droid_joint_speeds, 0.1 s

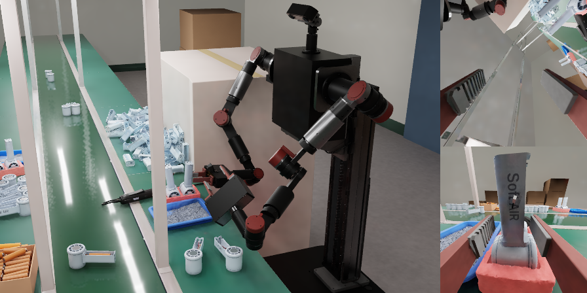R joints -57 98 -50 -56 143 -108 -42, 412 -154 98, 99 6 12, 6 -100 3, 45. L joints -127 -104 32 -55 -61 123 -128, 441 185 242, 8 -94 33, 69 -18 -70, 70. Camera 943 1615 903, -32 -88 -34, -94 34 0

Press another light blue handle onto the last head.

[0.04, -0.05, -0.02, -0.24, -0.03, -0.15, -0.10, 0.35, 0.00, 0.00, 0.00, 0.00, 0.00, 0.00, 0.00, 0.00]
